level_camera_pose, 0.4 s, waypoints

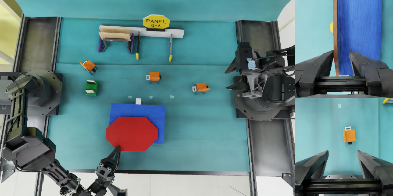R 277 648 213, -48 88 1, 3 1 100, 49. L -107 793 -19, 51 0 86, 0 100 -1, 25. Camera 869, 0 97 22, 100 0 0
R569662303452588501503501600049 L473698245551500586500600499025

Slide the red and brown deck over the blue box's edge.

L474695246550501587503600498025
